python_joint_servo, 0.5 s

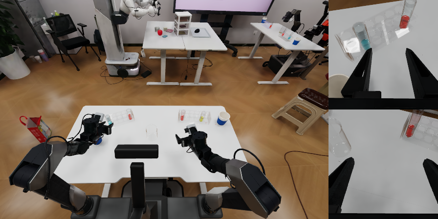R joints 29 77 -26 -28 -10 2, 304 -206 184, 86 29 -42, 32 -95 1, 95. L joints -13 91 -36 -29 3 -1, 383 254 168, 87 -15 -48, -18 -98 -2, 46. Camera -120 -69 856, 67 -2 -74, -1 -100 2
right.servo_j([0.504, 1.340, -0.458, -0.492, -0.176, 0.043])
right.gripper.move(0.095)
left.servo_j([-0.226, 1.589, -0.621, -0.514, 0.046, -0.010])
left.gripper.move(0.046)

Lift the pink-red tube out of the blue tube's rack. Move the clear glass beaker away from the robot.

right.servo_j([0.628, 1.570, -0.564, -0.575, -0.144, 0.034])
left.servo_j([-0.273, 1.812, -0.967, -0.328, -0.004, 0.002])
left.gripper.move(0.045)
